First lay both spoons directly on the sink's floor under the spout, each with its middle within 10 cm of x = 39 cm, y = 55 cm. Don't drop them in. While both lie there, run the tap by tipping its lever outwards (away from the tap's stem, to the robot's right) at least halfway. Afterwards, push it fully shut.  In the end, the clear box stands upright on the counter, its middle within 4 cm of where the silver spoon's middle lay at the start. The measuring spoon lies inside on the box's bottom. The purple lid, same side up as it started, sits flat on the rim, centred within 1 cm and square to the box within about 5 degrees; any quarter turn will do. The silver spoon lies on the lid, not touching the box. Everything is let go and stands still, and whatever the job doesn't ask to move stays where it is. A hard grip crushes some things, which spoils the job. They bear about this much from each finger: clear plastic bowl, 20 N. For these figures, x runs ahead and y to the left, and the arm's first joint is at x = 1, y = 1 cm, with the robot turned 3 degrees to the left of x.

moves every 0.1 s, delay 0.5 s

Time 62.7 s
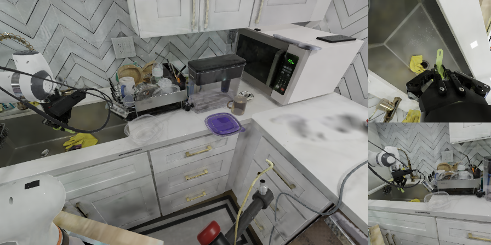C540 R370631396489599505469502405018e403515290

R567491490500520502490
R561494497500528501490
R559495503499533501490
R559496512500535501490
R562498520500537500490
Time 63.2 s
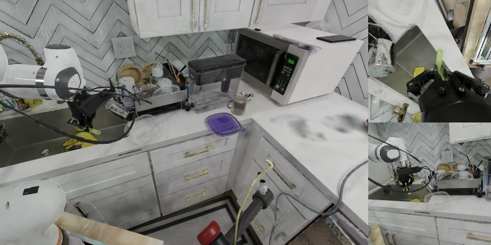C540 R400626390488599506465502407018e411516276

R563502527500537500490
R563504531499538500490
R557506532499535501490
R551506532499532501490
R540506527499525501490
